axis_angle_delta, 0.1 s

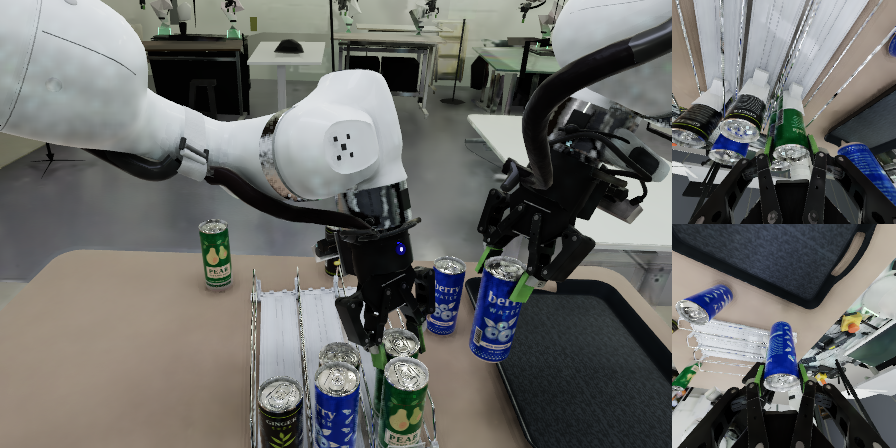R 397 -212 225, -17 34 -93, -90 -44 0, 53. L 371 -94 126, -30 -22 -93, 59 -81 0, 53. Camera -85 -15 554, 88 1 -47, 2 -100 2

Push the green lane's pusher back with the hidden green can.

right gripper: 1.2
left position: 0.5 0.1 0.3; rotation: 0.00 -0.02 1.00 0.5; gripper: 1.2
